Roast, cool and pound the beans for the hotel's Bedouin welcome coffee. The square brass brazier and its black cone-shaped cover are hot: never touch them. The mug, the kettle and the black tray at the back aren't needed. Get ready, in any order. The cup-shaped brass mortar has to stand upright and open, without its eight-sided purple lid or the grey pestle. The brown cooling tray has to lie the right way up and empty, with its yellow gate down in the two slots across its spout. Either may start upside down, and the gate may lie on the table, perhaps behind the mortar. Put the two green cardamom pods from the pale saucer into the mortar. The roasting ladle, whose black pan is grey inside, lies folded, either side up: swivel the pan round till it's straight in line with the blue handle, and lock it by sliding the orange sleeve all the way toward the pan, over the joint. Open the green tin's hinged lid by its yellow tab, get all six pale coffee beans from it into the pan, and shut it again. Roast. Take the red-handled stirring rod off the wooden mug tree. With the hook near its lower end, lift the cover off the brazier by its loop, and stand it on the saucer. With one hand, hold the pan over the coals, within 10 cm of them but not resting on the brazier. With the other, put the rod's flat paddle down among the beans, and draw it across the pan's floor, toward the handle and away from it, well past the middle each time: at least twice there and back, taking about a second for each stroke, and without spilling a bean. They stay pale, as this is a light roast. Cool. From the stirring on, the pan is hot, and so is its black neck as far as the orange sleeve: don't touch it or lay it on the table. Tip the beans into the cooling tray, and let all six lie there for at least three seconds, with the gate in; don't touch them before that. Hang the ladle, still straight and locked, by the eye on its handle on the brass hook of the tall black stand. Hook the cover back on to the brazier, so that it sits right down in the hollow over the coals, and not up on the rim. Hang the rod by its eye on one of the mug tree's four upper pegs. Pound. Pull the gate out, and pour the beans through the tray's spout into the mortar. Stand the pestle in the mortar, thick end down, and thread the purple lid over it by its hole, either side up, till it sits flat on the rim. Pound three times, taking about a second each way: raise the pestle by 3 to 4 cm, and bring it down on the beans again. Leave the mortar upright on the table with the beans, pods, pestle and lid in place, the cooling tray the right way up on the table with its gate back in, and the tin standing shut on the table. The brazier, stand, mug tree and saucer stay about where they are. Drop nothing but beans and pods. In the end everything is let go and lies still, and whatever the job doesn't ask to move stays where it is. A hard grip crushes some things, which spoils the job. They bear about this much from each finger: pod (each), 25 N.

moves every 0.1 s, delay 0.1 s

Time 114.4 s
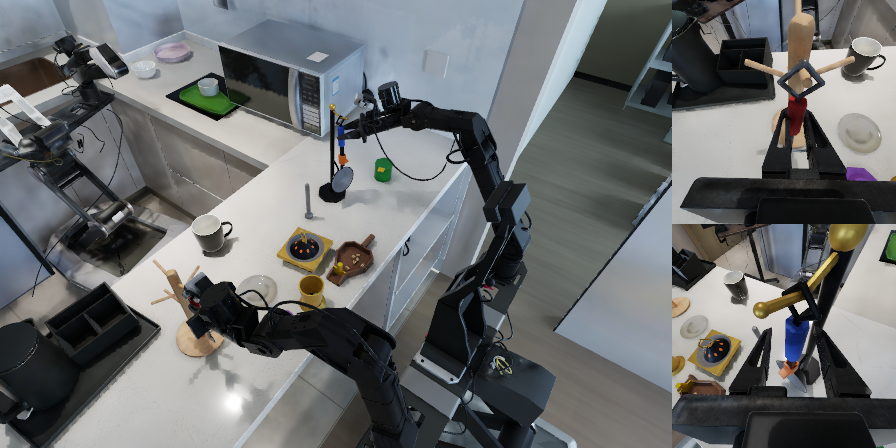C547 R501680513407536505509510599044 L422694371427540555562505579016

R512494500 L487509512
R524488498501500501500 L488509512
R533483497 L488510512
R535483494501501500500 L488510511
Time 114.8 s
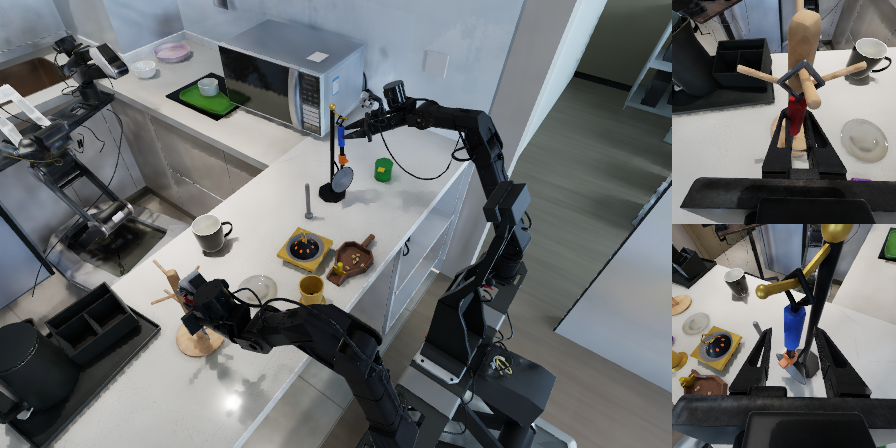C547 R509677513407536505509509599044 L418697374427540555562505579016

R523498483499503497490 L492511508
R510511472498504495490 L496512505
R500519464498504494493 L499508503
R496521463498503494500 L500504502
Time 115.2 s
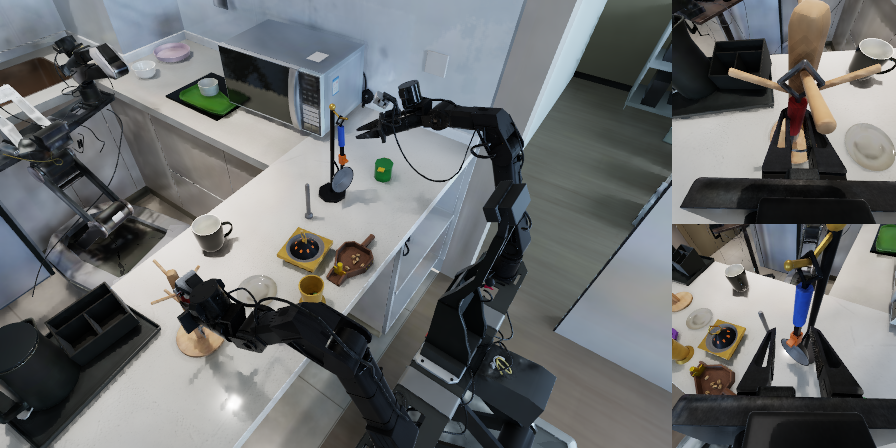C547 R515679505409541510515509598035 L416699376426539555562506578016

R495520464498503494500 L501503501
R496519465498504494500 L500502501
R496518465498504494500 L500502501
R496519464498503494500 L500502501
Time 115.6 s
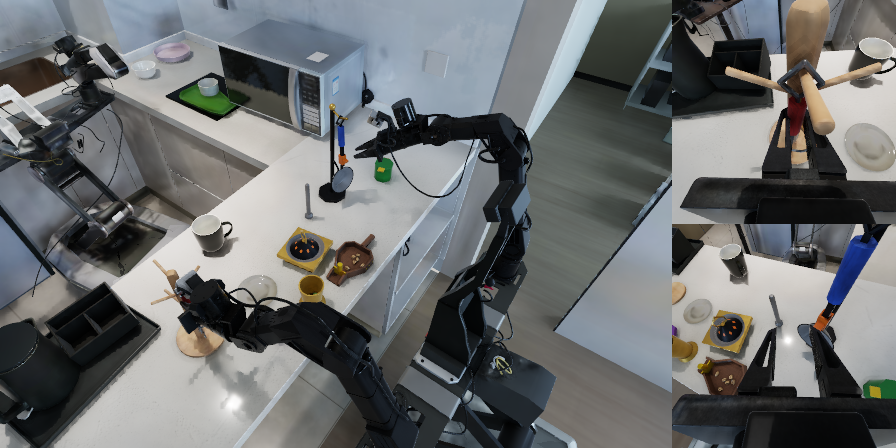C547 R514687493414549516524510597035 L416700376426539555562505579016

R495519464499503495500 L500502500
R495520465499503494500
R496521465498503494500
R495522465498504493500
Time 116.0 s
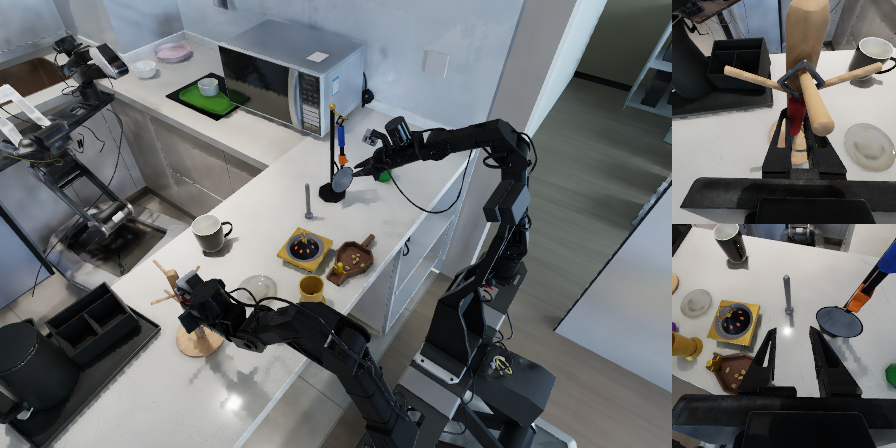C547 R512694481419556520531510595035 L416700376426540555562505579016

R497516476499502495500
R496515476499501496500
R497518474498504495500
R496521465498503494500
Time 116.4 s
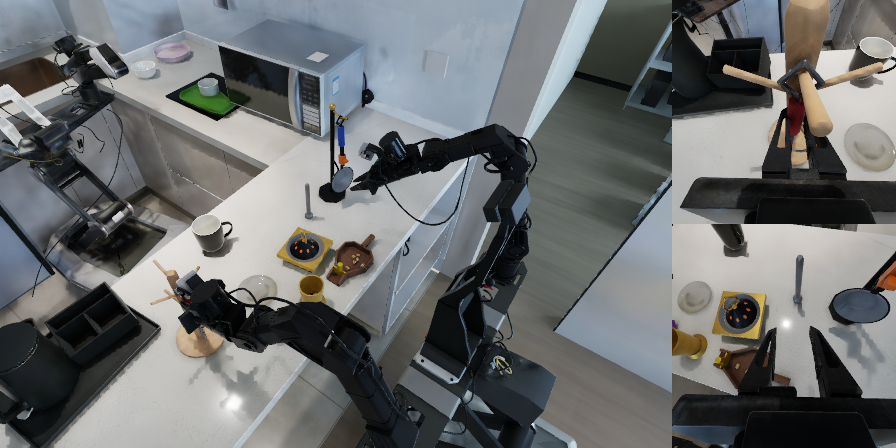C547 R512700472424561524537509592035 L416700376426540555562505579016

R495522464498503493500
R496521465499504493500
R495521465499503493500
R494520464498503494500
